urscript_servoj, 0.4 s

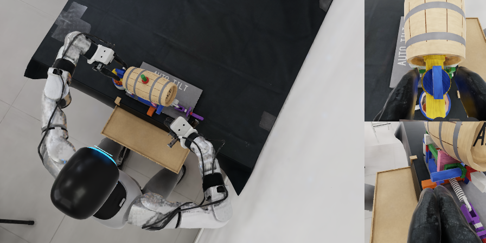R joints -46 -69 59 -11 55 3 33, 260 -37 116, 19 89 -42, 98 -21 0, 0. L joints -68 53 -68 68 -59 -25 -92, 327 177 141, 4 -82 -57, -100 -5 1, 40. Camera 101 -177 1220, 16 9 -98, 49 -87 0
servoj([-0.8038, -1.2083, 1.0288, -0.1960, 0.9526, 0.0461, 0.5743]) # right
rq_move(255) # right
servoj([-1.1867, 0.9329, -1.1900, 1.1920, -1.0240, -0.4372, -1.6060]) # left
rq_move(125) # left

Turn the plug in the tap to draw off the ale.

servoj([-1.1935, 0.9106, -1.2922, 1.2330, -1.1183, -0.4662, -1.6068]) # left
rq_move(255) # left
